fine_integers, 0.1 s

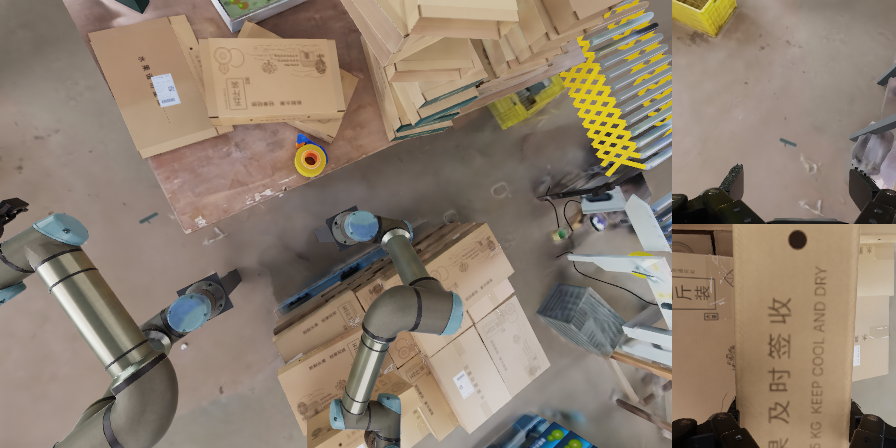R -709 -20 437, -29 6 -96, -96 5 29, 72. L 433 569 630, 31 16 -94, 44 -90 -1, 86. Camera 79 -13 1509, -3 -22 -97, -43 -88 21
-70862,-1997,43681,20186,-21447,-3595,7236,43293,56854,62970,-29346,-6816,-5205,8633

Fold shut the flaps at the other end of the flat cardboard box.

-70957,-2225,43573,20203,-21437,-3542,5038,43288,56844,62974,-29359,-6796,-5218,8709
